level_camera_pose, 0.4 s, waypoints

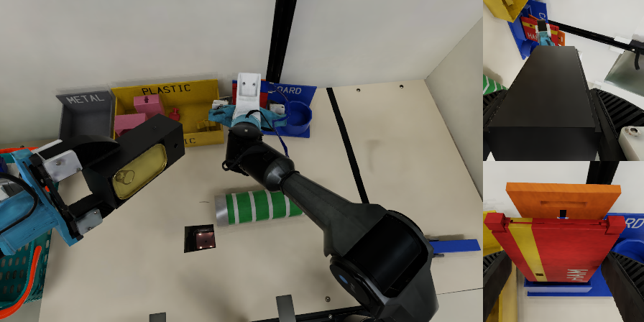R 32 573 415, 7 59 80, 100 -1 -9, 84. L -181 399 169, 64 33 69, 4 -92 40, 67. Camera 706, 2 91 42, 100 -2 0
R508643354507559580600499491084 L455600292564533569504408540067

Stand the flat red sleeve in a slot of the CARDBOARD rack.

R508646354507559580600499491043 L455600292564533569504408540026
